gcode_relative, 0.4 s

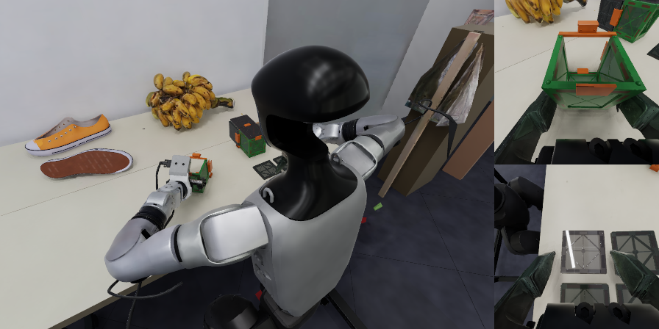R 208 -183 30, 4 65 -76, 100 -8 -1, 81. L 363 72 44, 66 -59 -47, -67 -75 0, 73. Camera -175 232 572, 62 -43 -66, -57 -83 0

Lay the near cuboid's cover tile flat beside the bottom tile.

T1 G91 G1 X0.0 Y0.0 Z0.0 A0.0 B0.0 C0.0 S81.8
T2 G91 G1 X35.0 Y10.1 Z-1.2 A0.3 B-0.3 C23.0 S60.0
